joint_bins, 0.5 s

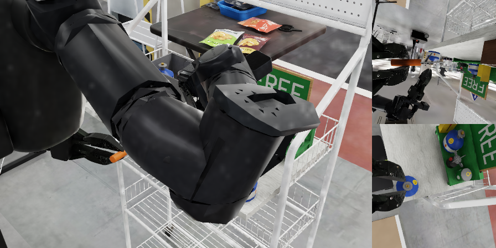R joints 63 -71 -46 -148 -129 25 -70, 290 -327 165, 39 -10 -92, -26 -97 0, 23. L joints 35 37 -35 -120 97 19 -17, 149 -82 127, 44 -90 -5, 20 4 98, 17. Camera -295 -693 720, 61 55 -57, 67 -75 0

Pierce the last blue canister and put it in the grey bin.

128 128 128 128 128 129 128 62 128 128 128 128 128 128 128 0
